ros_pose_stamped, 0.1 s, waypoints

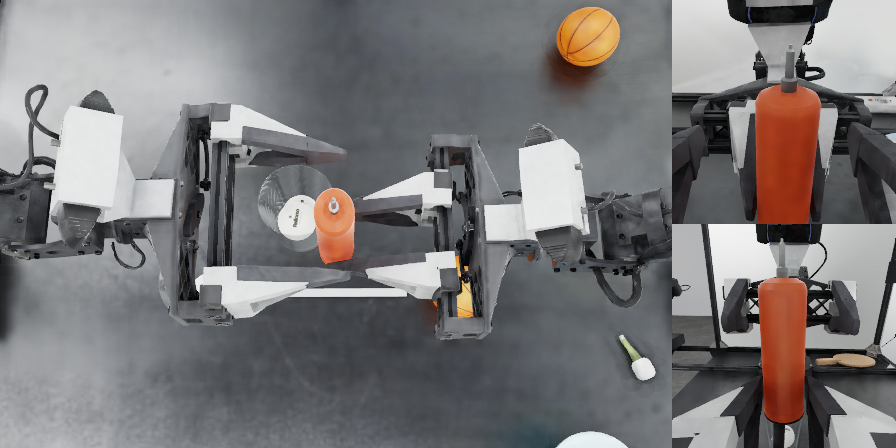R -4 -5 243, -1 100 -1, 100 1 1, 33. L 1 3 296, 0 -100 1, -100 0 0, 80. Camera -153 -6 793, 28 1 -96, 0 -100 -1
right_pose: {position: {x: -0.0036, y: -0.0047, z: 0.2429}, orientation: {x: -0.497, y: -0.508, z: -0.498, w: 0.498}}
right_gripper: {position: 0.0327}
left_pose: {position: {x: 0.0007, y: 0.0033, z: 0.2962}, orientation: {x: 0.500, y: -0.497, z: 0.501, w: 0.502}}
left_gripper: {position: 0.0800}

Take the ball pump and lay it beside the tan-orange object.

right_pose: {position: {x: -0.0038, y: -0.0040, z: 0.2438}, orientation: {x: -0.500, y: -0.504, z: -0.499, w: 0.497}}
right_gripper: {position: 0.0000}
left_pose: {position: {x: -0.0026, y: 0.0025, z: 0.2930}, orientation: {x: 0.502, y: -0.499, z: 0.499, w: 0.500}}
